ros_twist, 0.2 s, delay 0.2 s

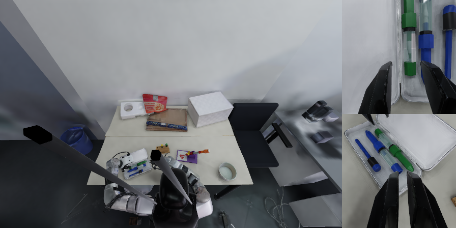R 275 161 99, 20 83 -52, 97 -24 1, 6. L 265 318 67, 29 -34 -90, -90 -42 -13, 27. Camera -77 16 1019, 66 0 -75, 1 -100 0

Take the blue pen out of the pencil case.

right_twist: {linear: {x: 0.028, y: -0.182, z: 0.074}, angular: {x: -0.31, y: -1.39, z: -0.72}}
right_gripper: {position: 0.005}
left_twist: {linear: {x: -0.062, y: 0.025, z: -0.012}, angular: {x: 0.06, y: 0.01, z: 0.03}}
left_gripper: {position: 0.026}
